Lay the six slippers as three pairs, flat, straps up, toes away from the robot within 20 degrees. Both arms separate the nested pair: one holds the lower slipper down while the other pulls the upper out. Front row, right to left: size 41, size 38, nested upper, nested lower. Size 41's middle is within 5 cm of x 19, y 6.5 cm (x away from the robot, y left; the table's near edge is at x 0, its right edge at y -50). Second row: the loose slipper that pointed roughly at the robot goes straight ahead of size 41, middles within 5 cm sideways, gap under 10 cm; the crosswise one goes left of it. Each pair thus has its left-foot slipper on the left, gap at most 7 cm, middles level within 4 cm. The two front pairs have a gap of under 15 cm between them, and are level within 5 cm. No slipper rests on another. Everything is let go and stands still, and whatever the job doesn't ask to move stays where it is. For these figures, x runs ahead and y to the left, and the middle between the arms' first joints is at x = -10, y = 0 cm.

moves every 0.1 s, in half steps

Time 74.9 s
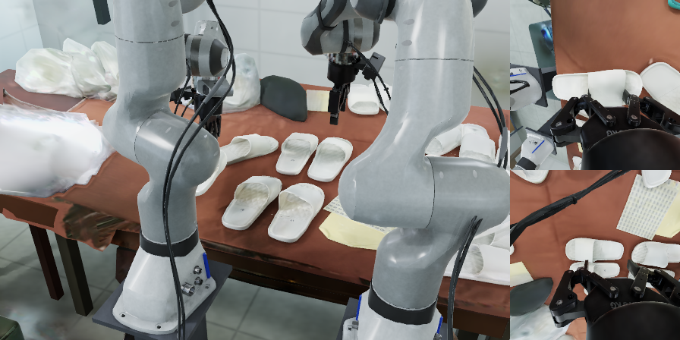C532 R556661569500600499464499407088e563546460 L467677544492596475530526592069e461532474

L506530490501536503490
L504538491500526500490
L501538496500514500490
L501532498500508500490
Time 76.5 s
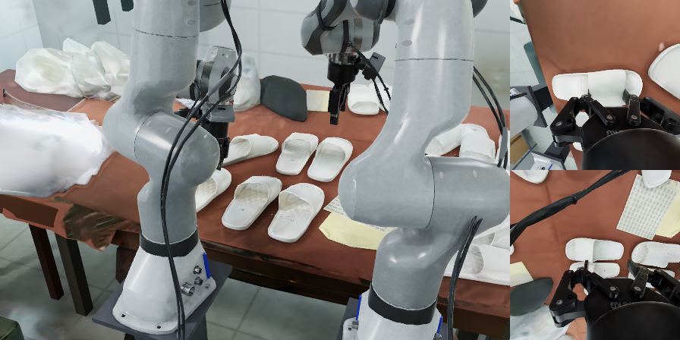C532 R556661569500600499464499407088e563546460 L468691543487596477546527585069e470537483

hold
hold
L499500497500502500519
L501500498500502500519
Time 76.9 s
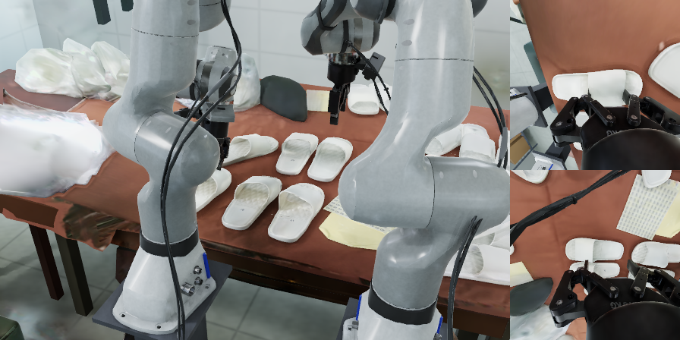C532 R556661569500600499464499407088e563546460 L468691542487596477547527584072e470537483

L500498500500500500519
L500496500500500500512
L498484499
L500472500
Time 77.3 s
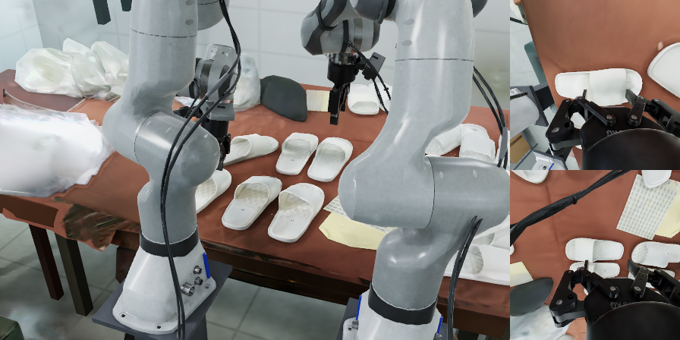C532 R556661569500600499464499407088e563546460 L468690542488596477547527584088e469536482

L503456508502502501500
L509448516502504501500
L521460534503508499500
L527476550503512499500
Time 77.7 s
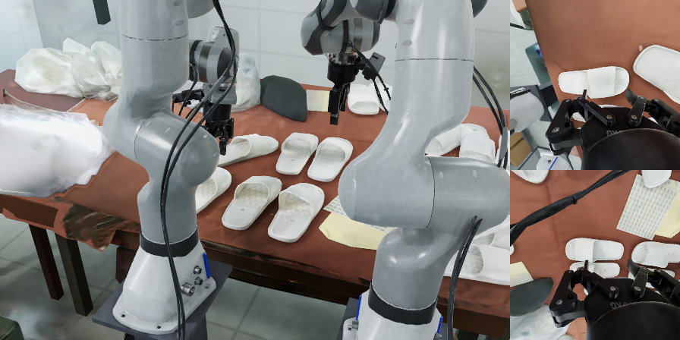C532 R556661569500600499464499407088e563546460 L470680546488597479550524583088e464533476

L531494558503512499500
L533498557501512498500
L531498556501512496500
L531498556501512496500
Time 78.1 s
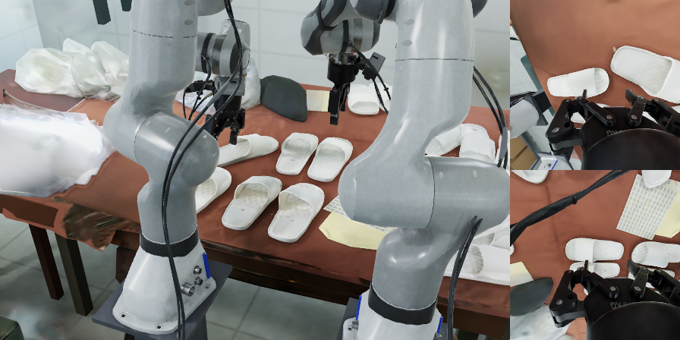C532 R556661569500600499464499407088e563546460 L477678560487598483559521578088e470537482

L531500556501512496500
L533502558503512499500
L533502558503514497500
L533502557501514496500
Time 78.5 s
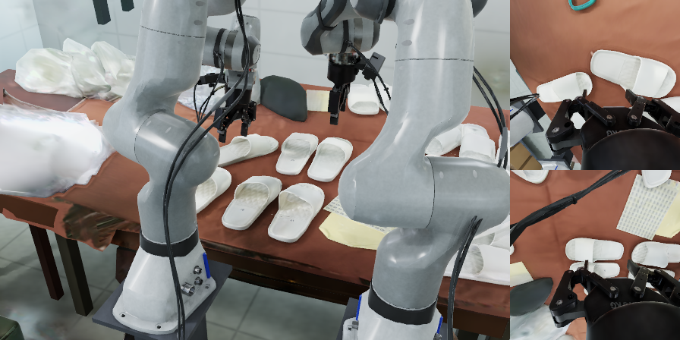C532 R556661569500600499464499407088e563546460 L483678571487598486565519573088e475540487

L531502558501512496500
L533502558501512496500
L534504555501512496500
L529504551501510496500
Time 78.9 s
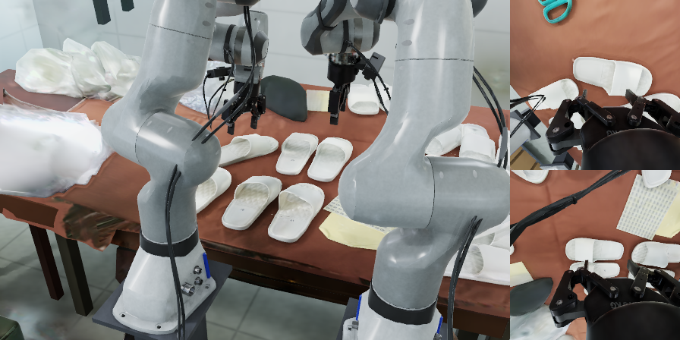C532 R556661569500600499464499407088e563546460 L490678584489599490573515567088e479545494

L519502533501506498500
L517502526501506498500
L516502526501508498500
L517504526501506498500
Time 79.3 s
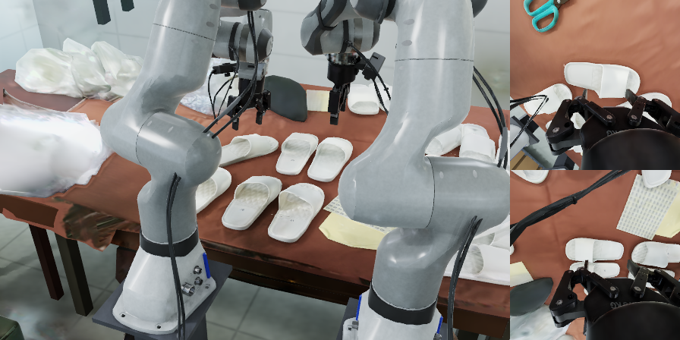C532 R556661569500600499464499407088e563546460 L493678590489599491576514563088e481548497

L513504520
L511502515501504498500
L507502509
L506504507
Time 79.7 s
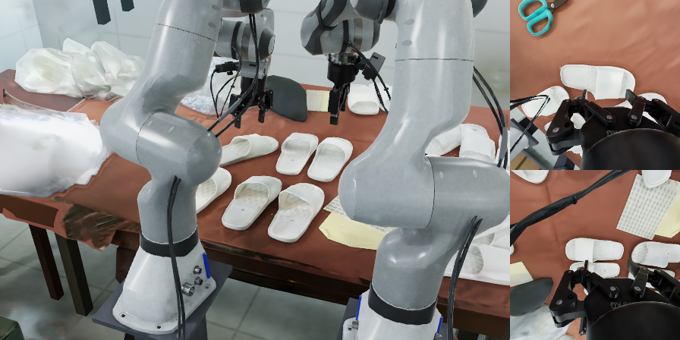C532 R556661569500600499464499407088e563546460 L494678593490599492577513562088e482550499

L508504512500502500500
L511502515501504498500
L510502513
L506502507
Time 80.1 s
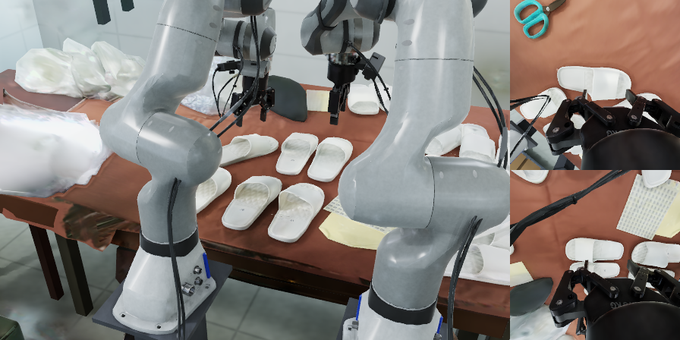C532 R556661569500600499464499407088e563546460 L496678595490599493578512561088e482551500

L505504504
L504504501
L504504501
hold
L504502500
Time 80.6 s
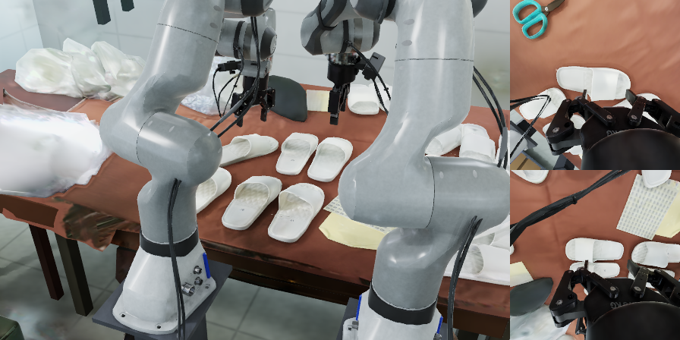C532 R556661569500600499464499407088e563546460 L496678595490599492578512561088e482551501

hold
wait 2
L501516498500502500500
L501532496
L501550496
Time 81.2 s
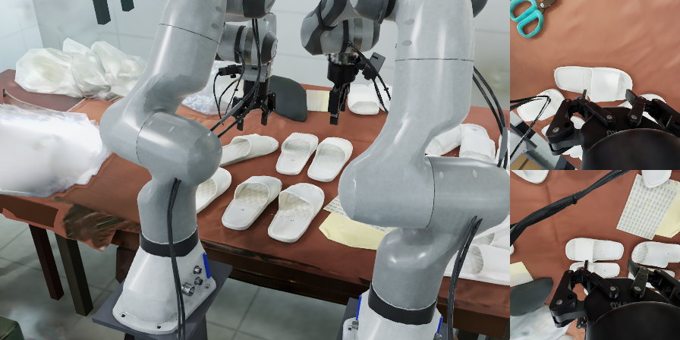C532 R556661569500600499464499407088e563546460 L496683595490599492579513560088e483553502

L500554496500502500500
L497542497
L498530499
L500518500
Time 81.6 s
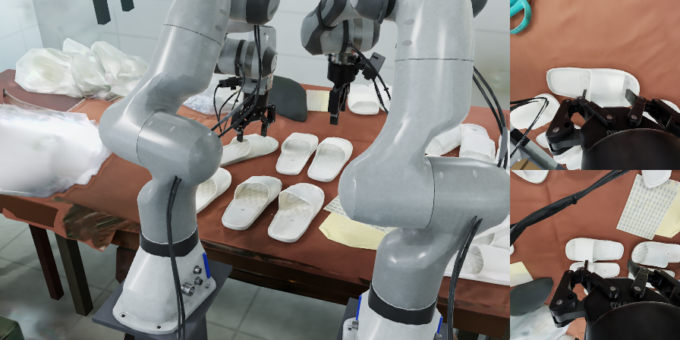C532 R556661569500600499464499407088e563546460 L496690594490599492579513559088e485556505

L498516499
L500508500501500498460
L500502500501500498460
L500500500500500500460
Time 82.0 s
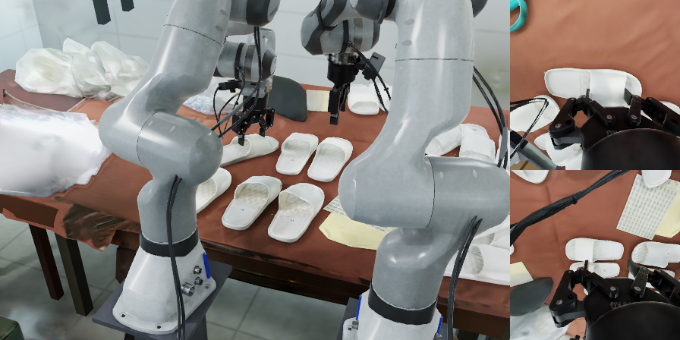C532 R556661569500600499464499407088e563546460 L496693594490599492579513559076e485557506

L500500500500500500460
L501500498500500500460
L500502500500500500460
L501480498500500500460
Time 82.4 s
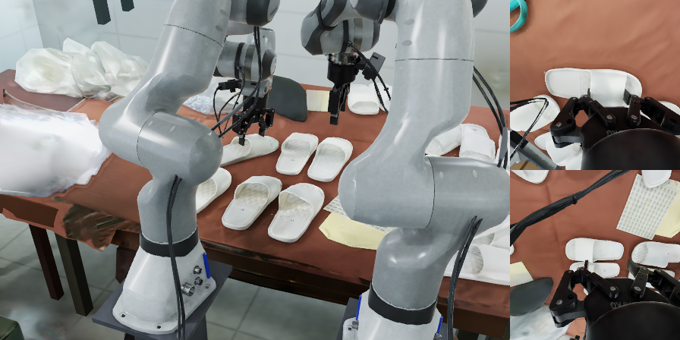C532 R556661569500600499464499407088e563546460 L496692594490599492579513559071e484556505

L499460497
L484432487500496500490
L468422478499492502490
L455440467501488503490
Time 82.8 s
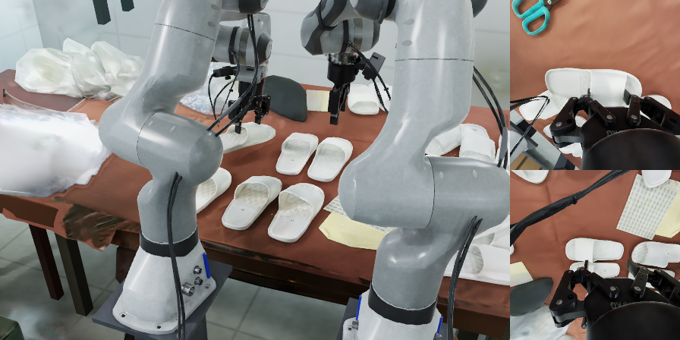C532 R556661569500600499464499407088e563546460 L492679592491599491577513563071e480550499

L454462464501486503490
L451480461500484500490
L448482462500484500490
L447484461502484501490
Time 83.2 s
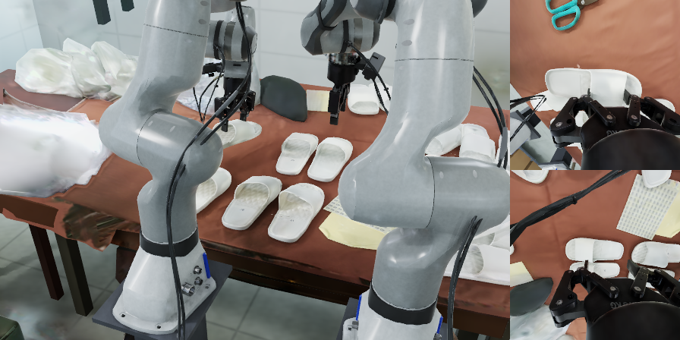C532 R556661569500600499464499407088e563546460 L483675585492599490570513571071e475544493

L447488459502484501490
L447494459502484501490
L447496461500484500490
L447498461500484500490
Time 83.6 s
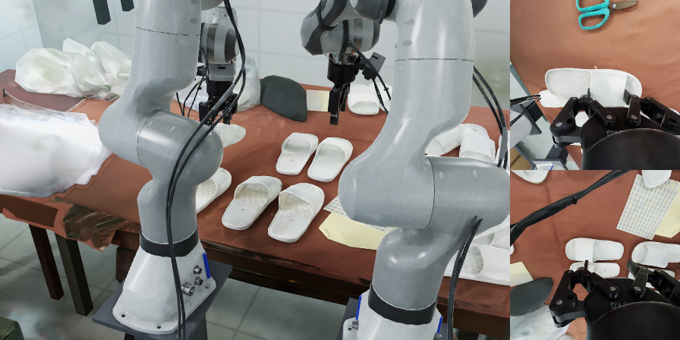C532 R556661569500600499464499407088e563546460 L471674575493599489559513580071e469538487

L447496461500484500490
L447496459502484501490
L447496459502484501490
L445498459502484501490
